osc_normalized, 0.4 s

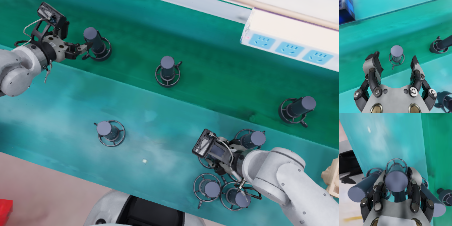R 325 -108 140, 12 48 -87, 97 -24 0, 52. L 529 379 183, 80 -27 -53, -32 -95 0, 79. Camera 231 -3 942, 20 6 -98, 30 -95 0

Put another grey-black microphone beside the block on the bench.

[-0.064, -0.081, -0.037, 0.004, 0.001, -0.001, 0.59, 0.145, -0.063, -0.258, 0.000, 0.000, 0.000, -0.33]
